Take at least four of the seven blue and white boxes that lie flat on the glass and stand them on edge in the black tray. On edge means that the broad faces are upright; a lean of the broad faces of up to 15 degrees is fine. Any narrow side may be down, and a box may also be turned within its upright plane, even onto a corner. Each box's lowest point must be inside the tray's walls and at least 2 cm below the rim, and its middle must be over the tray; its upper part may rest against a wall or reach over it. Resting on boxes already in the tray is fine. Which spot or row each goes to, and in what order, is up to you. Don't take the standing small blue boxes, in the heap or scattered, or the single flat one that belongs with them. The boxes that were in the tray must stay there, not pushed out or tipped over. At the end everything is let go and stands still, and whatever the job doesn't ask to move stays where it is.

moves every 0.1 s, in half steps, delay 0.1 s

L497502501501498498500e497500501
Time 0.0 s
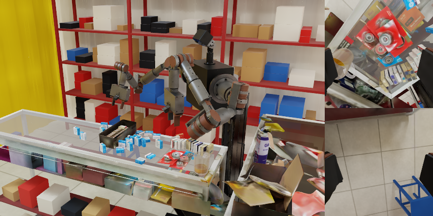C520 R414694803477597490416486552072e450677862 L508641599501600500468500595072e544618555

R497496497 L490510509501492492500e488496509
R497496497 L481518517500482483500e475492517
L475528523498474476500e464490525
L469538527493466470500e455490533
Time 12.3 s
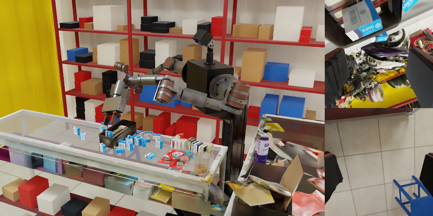C520 R414694803477597490416486552072e450677862 L423664649478574437566463434051e504606654

L500500500498506495500
hold
hold
L514506507505500491500e500500500
L556520528518504468500e499498496
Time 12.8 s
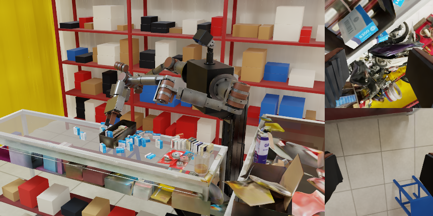C520 R414694803477597490416486552072e450677862 L424665650479575437554455429051e504606654

L599530556530512445500e499494491
L623522577541520432500e501492492
L627504587546528429500e500494494
L609488576542528441500e500496494
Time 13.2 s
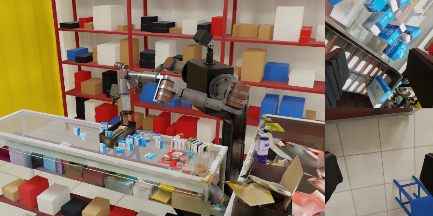C520 R414694803477597490416486552072e450677862 L447670663510590458523457413051e504605653

L566488548527518465500e500496494
L523494519510508489500e500498494
L503498503
hold
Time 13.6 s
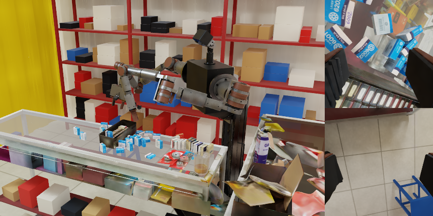C520 R414694803477597490416486552072e450677862 L459667671527592471504469405051e504605652

hold
hold
L537538521517512481500e493526485
L607594563549534445500e482572460
L619590567553534440500e485582463
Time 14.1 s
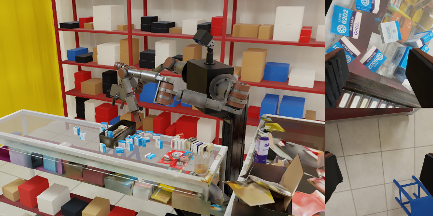C520 R414694803477597490416486552072e450677862 L466674676536591479493480402051e503608650

L559540531525516471500e495546485
L511508506506502496500
hold
hold
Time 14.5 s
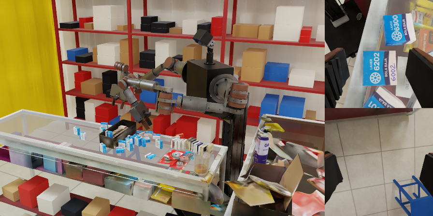C520 R414694803477597490416486552072e450677862 L478682682552585489479500402051e501617645

hold
hold
L496512499500500500505
L492522499499498497505
L492526499
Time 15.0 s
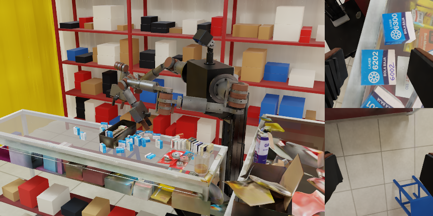C520 R414694803477597490416486552072e450677862 L477683682552585490481500402054e501618645

L496528501
L500526500
L502520501
L500516500
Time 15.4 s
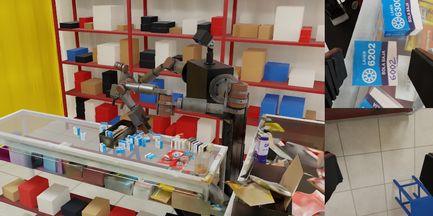C520 R414694803477597490416486552072e450677862 L476688681553584490481500402055e501622648

L501512498
L501508498
L500506500
L500504500
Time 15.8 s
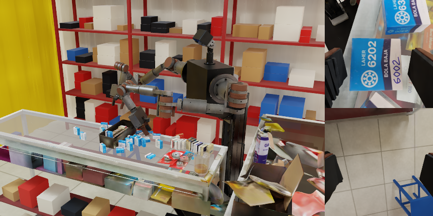C520 R414694803477597490416486552072e450677862 L476691682553584489481500402055e501623648

L500502500500500500495
L500502500500500500495
L500500500500500500491
L500500500500500500491
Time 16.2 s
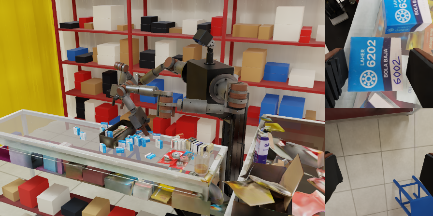C520 R414694803477597490416486552072e450677862 L476691681553584489481499402049e501623648

L500500500500500500491
L500500500500500500491
L500500500500500500495
L500500500500500500495
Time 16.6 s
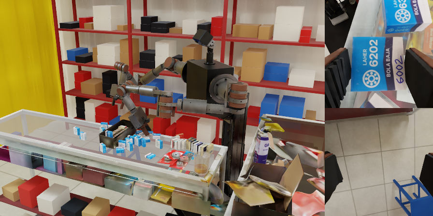C520 R414694803477597490416486552072e450677862 L476691681553584489481499402046e501623648

L501490498500500500495
L504478495500500500506
L502474494488492509500
L500474494476486515500
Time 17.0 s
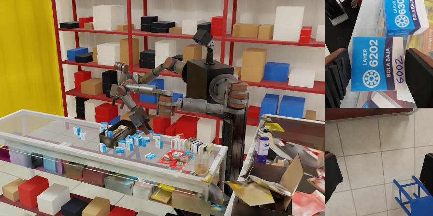C520 R414694803477597490416486552072e450677862 L477689681552585488482497402046e501621647

L501474492475486517500
L503474492474484519500
L503474491474484519500
L502474494476486519500
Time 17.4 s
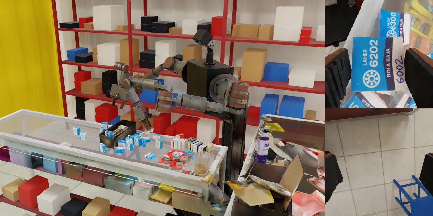C520 R414694803477597490416486552072e450677862 L478683680543587477496477403046e501614645

L500474494478486520500
L501474492478486522500
L501474492478486522500
L502474494479486522500
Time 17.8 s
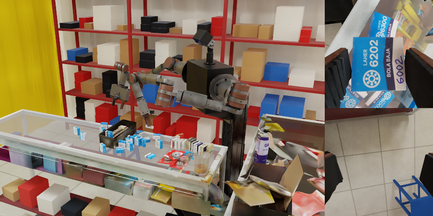C520 R414694803477597490416486552072e450677862 L478678679532588466512460409046e503606645

L502474494479486522500
L503472492481486523500
L502474494483486526500
L500474494481488525500
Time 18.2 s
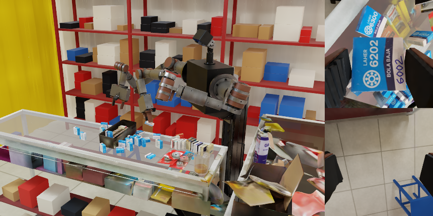C520 R414694803477597490416486552072e450677862 L478672677521587456531451418046e504598646

L501474492483488524500
L502474494485488524500
L502472494484488526500
L502472494484490526500
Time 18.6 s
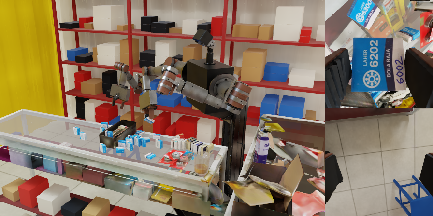C520 R414694803477597490416486552072e450677862 L478667675509584446548449429046e507592648

L500474494486490527500e508482507
L502474494488490528500e509484505
L503486499495494515500
L500496500
